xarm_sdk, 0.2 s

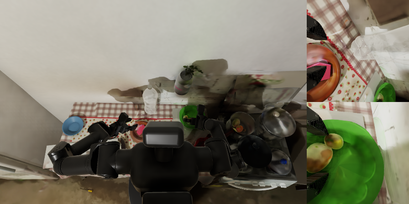R 423 -256 32, 45 16 -88, -11 -97 -23, 78. L 382 187 119, 51 -51 -69, -71 -70 0, 55. Camera -155 39 1399, 49 -1 -87, -2 -100 -1
right.set_servo_cartesian([423.3, -256.4, 32.4, -165.3, -24.5, -12.6])
right.set_gripper_position(631)
left.set_servo_cartesian([382.1, 187.3, 119.5, -179.9, -46.0, -45.4])
left.set_gripper_position(441)

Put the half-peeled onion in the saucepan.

right.set_servo_cartesian([418.7, -257.9, 26.7, -165.6, -23.9, -12.5])
right.set_gripper_position(288)
left.set_servo_cartesian([382.0, 187.1, 119.4, -179.9, -46.0, -45.4])
left.set_gripper_position(444)
